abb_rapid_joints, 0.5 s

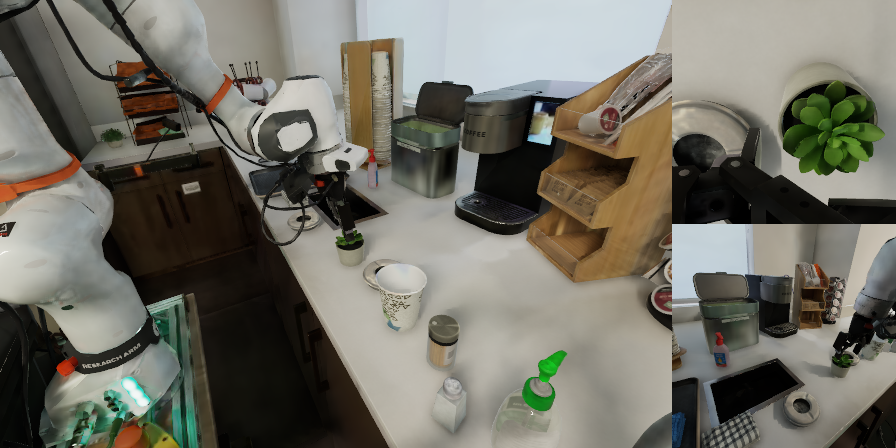R joints -7 -5 14 -148 -4 152 21, 476 56 87, 15 -3 -99, 19 98 0, 88. Camera 202 -547 484, 34 80 -49, 90 -43 -9
MoveAbsJ [-6.9,-5.3,14.3,-148.0,-3.5,152.4,20.6], vmax, fine, tool0;
g_MoveTo 87.8;

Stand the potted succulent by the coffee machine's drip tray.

MoveAbsJ [-7.8,1.1,14.2,-147.4,-9.6,158.7,24.8], vmax, fine, tool0;
g_MoveTo 88.0;
